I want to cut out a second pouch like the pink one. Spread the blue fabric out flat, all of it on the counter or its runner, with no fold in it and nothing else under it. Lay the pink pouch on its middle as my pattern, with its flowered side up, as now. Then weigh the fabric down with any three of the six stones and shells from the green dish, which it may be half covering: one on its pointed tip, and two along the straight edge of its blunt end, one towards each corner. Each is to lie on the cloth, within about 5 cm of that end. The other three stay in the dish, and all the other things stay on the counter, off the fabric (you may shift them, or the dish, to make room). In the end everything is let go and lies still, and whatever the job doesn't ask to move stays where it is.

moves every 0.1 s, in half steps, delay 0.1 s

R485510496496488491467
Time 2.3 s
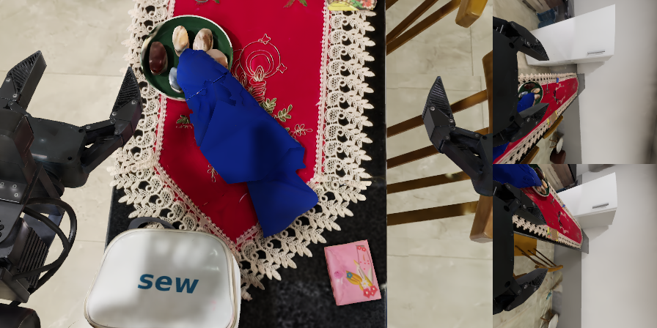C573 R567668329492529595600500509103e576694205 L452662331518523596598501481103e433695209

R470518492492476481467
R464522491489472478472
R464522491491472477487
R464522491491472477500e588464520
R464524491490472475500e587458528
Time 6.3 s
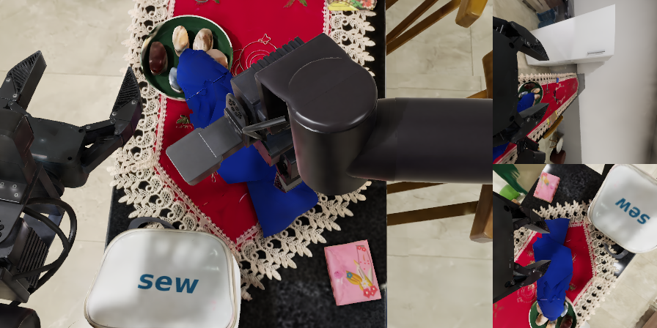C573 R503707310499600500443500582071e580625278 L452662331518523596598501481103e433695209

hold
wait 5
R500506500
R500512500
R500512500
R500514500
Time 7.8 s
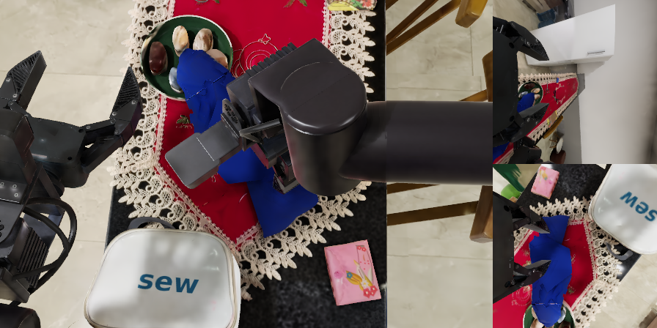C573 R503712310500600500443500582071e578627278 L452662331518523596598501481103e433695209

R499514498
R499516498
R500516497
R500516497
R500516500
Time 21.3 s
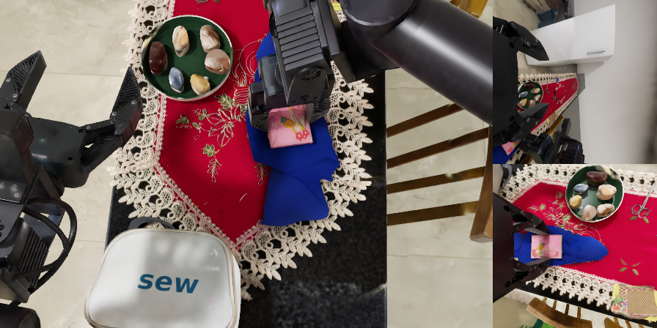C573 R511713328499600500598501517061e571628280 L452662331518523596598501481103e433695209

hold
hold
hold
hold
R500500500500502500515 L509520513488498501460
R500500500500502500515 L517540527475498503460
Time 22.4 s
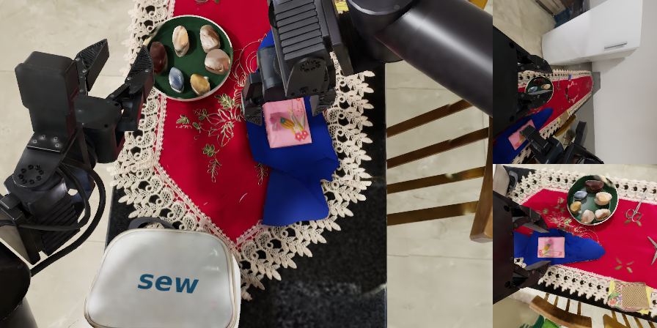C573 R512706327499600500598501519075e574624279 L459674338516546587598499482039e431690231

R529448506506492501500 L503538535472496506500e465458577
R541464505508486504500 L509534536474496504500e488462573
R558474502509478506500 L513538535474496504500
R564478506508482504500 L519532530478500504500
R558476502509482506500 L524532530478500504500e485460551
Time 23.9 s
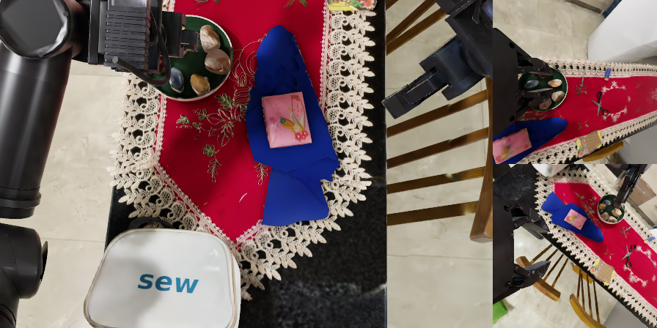C573 R554687329481597517575503566075e608618263 L472704357507591541599497489037e429660269

R553476498511480505500 L487498502
R529488496507488503500e534468465 L493498500
R526492496503490500500e525464470
R533488501504490499500 Le480482502
R532486504506492501500 Le475478503
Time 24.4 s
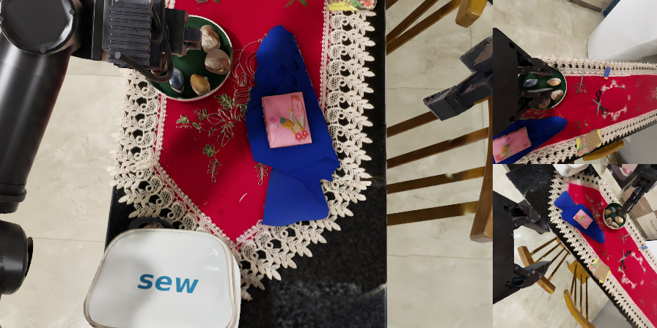C573 R564683329476595519566502575075e617614255 L471704358506591541599498489037e425657270

R523492501504492502500 L490498503
R517494500504494502500
R514494499504494502500
R516494501503494500500e512484482 L504502499
R514494499503496500500e510482483 Le484482502
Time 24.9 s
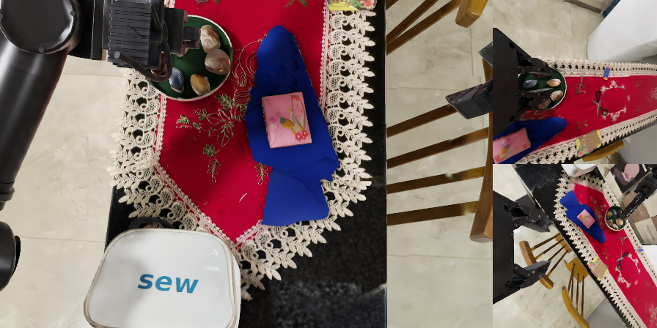C573 R568681329473594520561501579075e621612250 L470703358505591542599500489037e423655270

R516492501503496500500 Le482482503
R510494500 L493498500
R504498499
hold
hold
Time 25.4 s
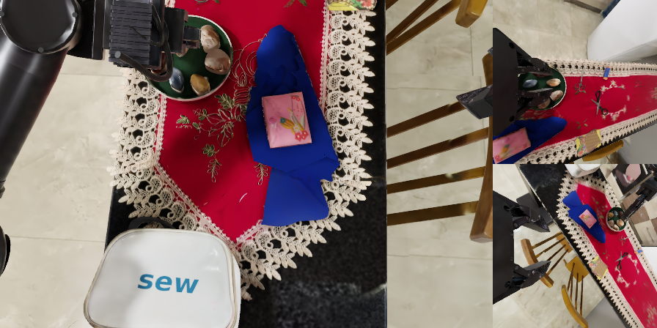C573 R571681329473594520560500580075e622610248 L470703358505591542599500489037e421653271

hold
hold
hold
hold
hold
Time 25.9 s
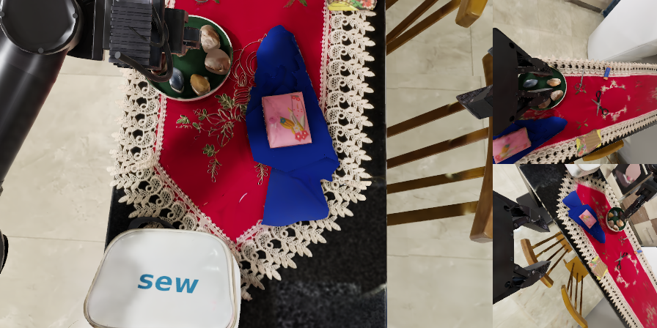C573 R570680329473594520560500580075e622610247 L470703358505591542599500489037e421653271

L501506504
L502510506500498500500
L501514509
L506514508498498501500
L505514506
L506508505
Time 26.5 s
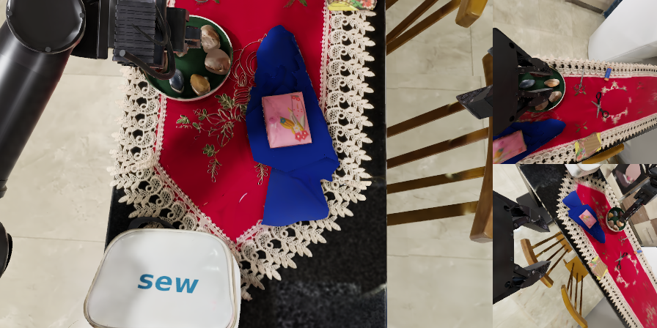C573 R570680329473594520560500580075e622610247 L470706360504591542600500491037e422653271

L504510505
L505512506
L504516505
L504514505
L502516506
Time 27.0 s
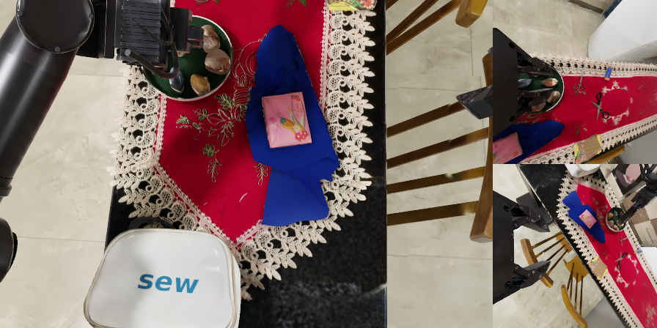C573 R570680329473594520560500580075e622610247 L470709361504591542600500491037e424653272

L505516506
L505514506
L504512505
L502508503500498500493
L503504500500498500493
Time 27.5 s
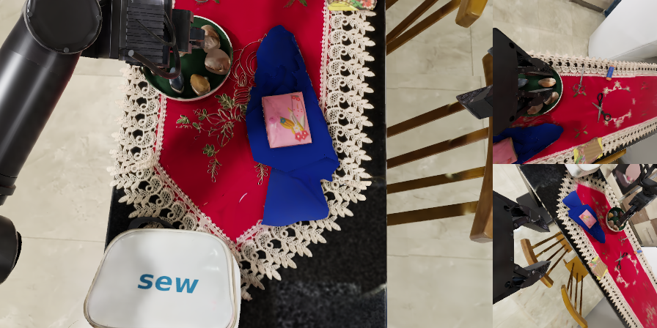C573 R570680329473594520560500580075e622610247 L470712363504591542600500491035e424653272

L503502498500500500486
L503502498500500500486
L502502499500500500486
L502502499500500500486
L502502499500500500487
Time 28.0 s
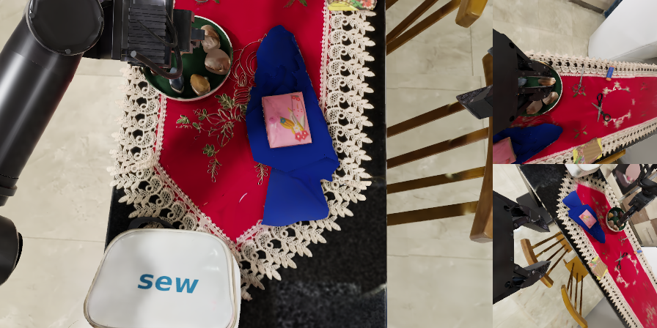C573 R570680329473594520560500580075e622610247 L470712363504591542600500492021e425653272

L502502499500500500493
L502502499500500500493
L500502500500500500493
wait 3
L500472500
L502442499
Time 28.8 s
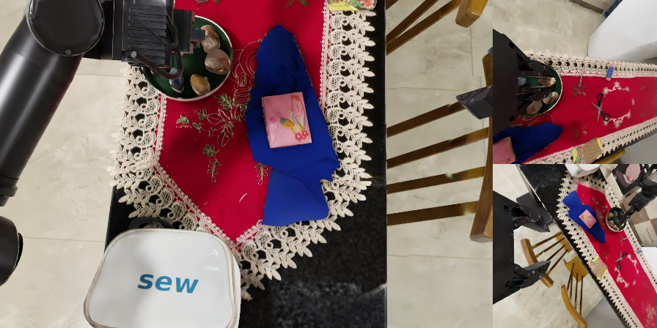C573 R570680329473594520560500580075e622610247 L470711362503591541600500492021e426653272

L531436505
L559450507
L570466501
L569480500
L572490500
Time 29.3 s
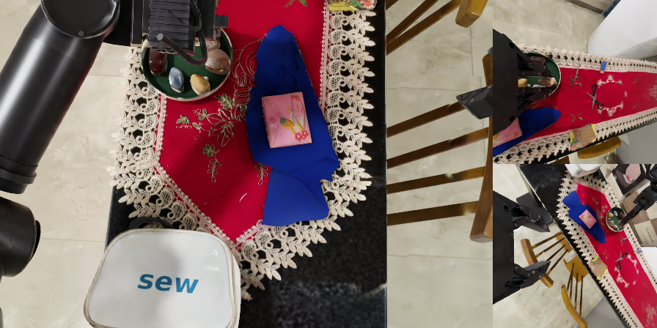C573 R570680329473594520560500580075e622610247 L482702362503591542600500492021e431650275

L578494495
L550494498e521480512
L550494498500502500490e521476512
L551492505
L572492500
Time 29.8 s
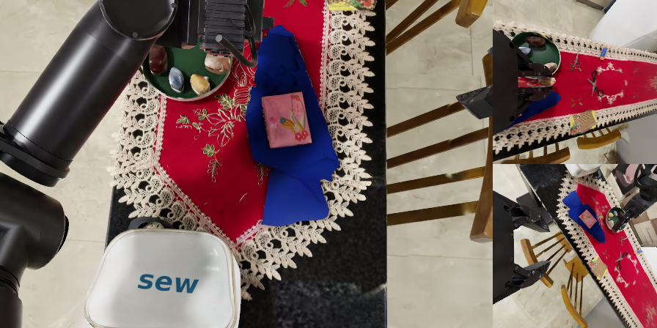C573 R570680329473594520560500580075e622610247 L497702361504591541600500492021e440648277

L550492498
L539502499
L536512501e517480507
L540514498e517478507
L516504505
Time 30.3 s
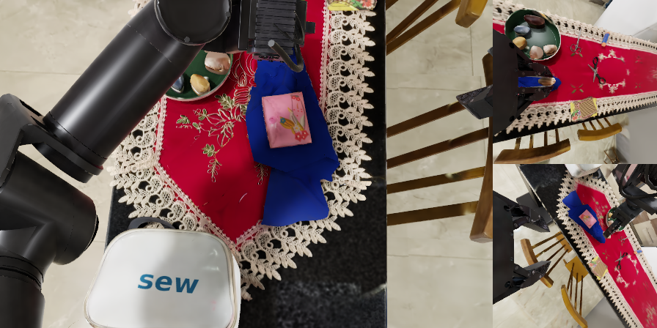C573 R570680329473594520560500580075e622610247 L509705360504591541600499491021e447647279

L506508505
L502514503
L500516500
L500514500e495492504
L500514500e494488505
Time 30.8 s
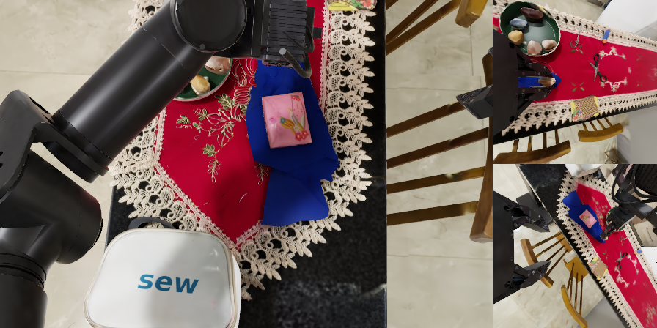C573 R570680329473594520560500580075e622610247 L511709359505591541600499491021e448646279

L490508507
L493508507
L496506505
L497502502
hold
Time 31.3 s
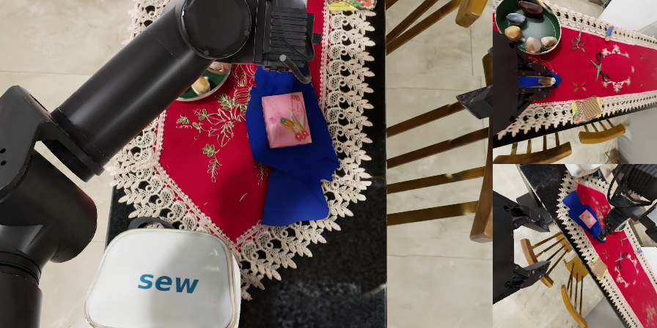C573 R570680329473594520560500580075e622610247 L510711360504591541600500491021e448645279

hold
hold
hold
hold
hold
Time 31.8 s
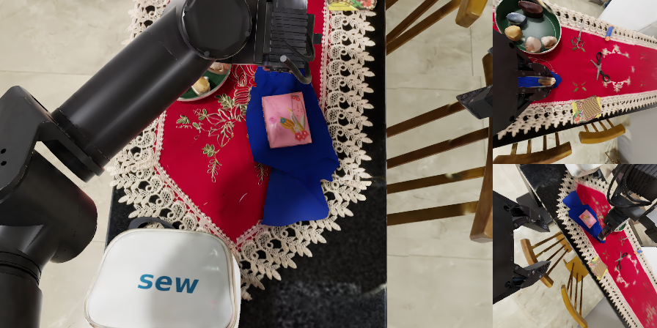C573 R570680329473594520560500580075e622610247 L510711360504591541600500491020e448645279

hold
hold
hold
hold
hold
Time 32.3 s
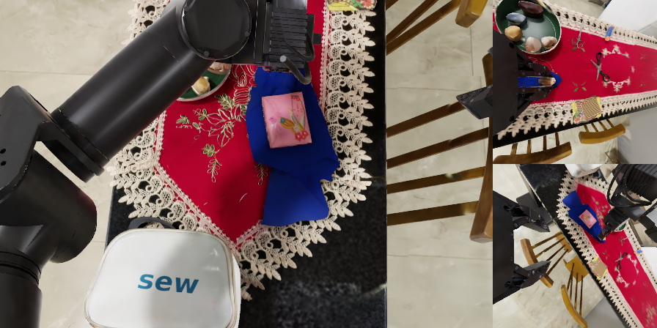C573 R570680329473594520560500580075e622610247 L510711360504591542600500491020e447645279

hold
hold
L497498507
L497498512
L498498514
L503498508
